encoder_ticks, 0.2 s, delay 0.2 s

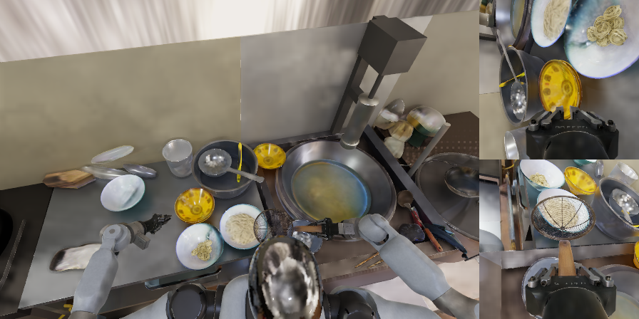R joints -115 5 70 126 26 -9 -50, 357 -209 202, 30 60 -74, 92 1 38, 27. L joints 145 -28 -97 -112 17 -34 32, 397 435 183, 63 -40 -67, -56 36 -74, 13. Camera -118 74 1267, 63 3 -77, 4 -100 -1
736,2110,2841,3478,2341,1948,1475,27,3698,1726,945,779,2243,1665,2409,13

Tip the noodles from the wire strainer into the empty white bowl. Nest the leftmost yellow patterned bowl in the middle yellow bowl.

818,2195,2813,3337,2337,1868,1266,0,3698,1726,945,779,2243,1665,2409,13
